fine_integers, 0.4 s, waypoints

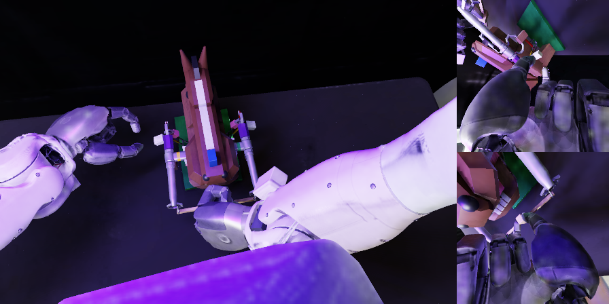R 387 5 107, 72 7 -69, 5 -100 -4, 13, tips -45 -81 192, -43 -105 197, -27 -77 97, -7 -80 92, 12 -87 82. L 529 145 145, 7 -63 -77, 99 10 0, 26, tips -47 74 189, -45 113 194, -27 81 96, -7 82 90, 12 88 79. Camera 173 13 798, 42 -6 -91, -13 -99 0
38740,545,10659,-28392,-496,-12014,1314,-4463,-8106,19175,-4301,-10535,19662,-2741,-7710,9711,-726,-7972,9215,1185,-8675,8180,52937,14543,14517,17152,18984,-6121,2596,-4663,7402,18874,-4467,11300,19403,-2671,8085,9618,-707,8198,8953,1209,8822,7900

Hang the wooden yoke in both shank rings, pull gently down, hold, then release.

38769,562,10040,-28163,-481,-12468,0,-4466,-8099,19178,-4303,-10539,19664,-2739,-7707,9714,-724,-7968,9219,1185,-8675,8180,52949,14653,14536,17189,18921,-6156,2817,-4636,7479,18850,-4425,11190,19365,-2664,8076,9631,-708,8199,8952,1208,8822,7900
